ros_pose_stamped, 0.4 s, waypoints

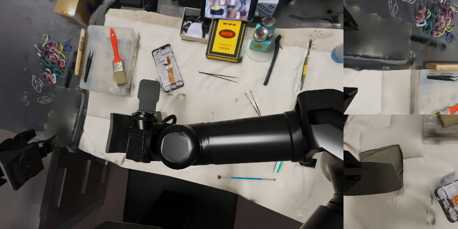R 253 11 117, -4 28 -96, -10 -96 -27, 9. L 243 353 141, 45 -7 -89, -16 -99 0, 83. Camera 303 -205 721, 1 23 -97, 0 -97 -23
right_pose: {position: {x: 0.2534, y: 0.0113, z: 0.1175}, orientation: {x: -0.989, y: 0.048, z: 0.029, w: 0.140}}
right_gripper: {position: 0.0089}
left_pose: {position: {x: 0.2434, y: 0.3528, z: 0.1406}, orientation: {x: 0.969, y: -0.078, z: 0.232, w: 0.020}}
left_gripper: {position: 0.0829}

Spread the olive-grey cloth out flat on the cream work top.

right_pose: {position: {x: 0.2545, y: -0.0348, z: 0.1232}, orientation: {x: -0.978, y: 0.043, z: 0.030, w: 0.202}}
right_gripper: {position: 0.0000}
left_pose: {position: {x: 0.2431, y: 0.3528, z: 0.1404}, orientation: {x: 0.969, y: -0.078, z: 0.232, w: 0.019}}
left_gripper: {position: 0.0826}
